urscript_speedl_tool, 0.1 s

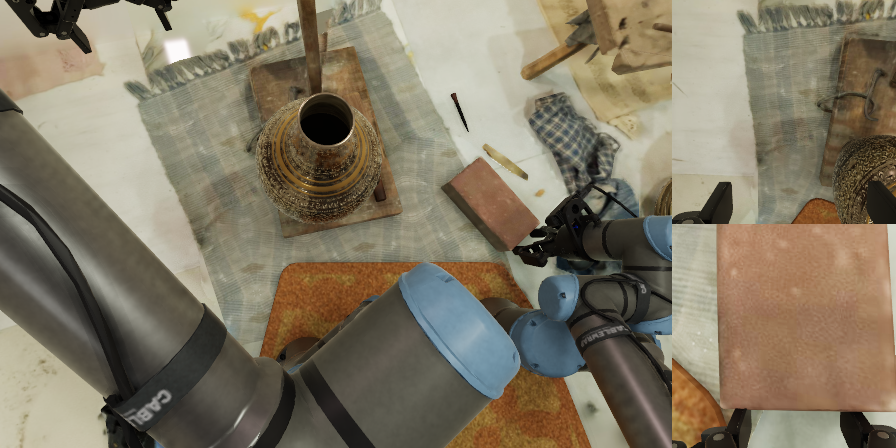R 523 884 92, -26 96 9, 76 14 64, 61. L -199 451 283, 1 100 0, 93 0 36, 88. Camera 932, 9 99 14, 100 -10 0

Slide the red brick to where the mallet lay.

speedl(in_tool([0.090, 0.007, 0.021, 0.00, 0.00, -0.05]), a=5) # right
rq_move(79) # right
speedl(in_tool([0.000, 0.000, 0.000, 0.00, 0.00, 0.00]), a=5) # left
rq_move(0) # left
